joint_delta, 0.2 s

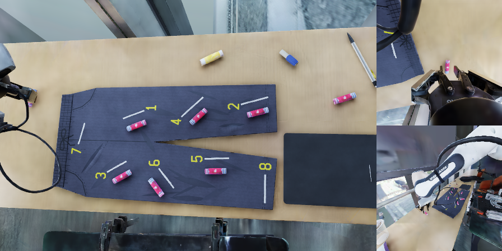R joints 41 64 -17 -63 20 126 33, 664 398 37, 2 4 -100, 19 98 4, 36. Camera 454 -191 850, 17 18 -97, 5 -98 -17

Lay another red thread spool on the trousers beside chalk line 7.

R504514490524493491520499
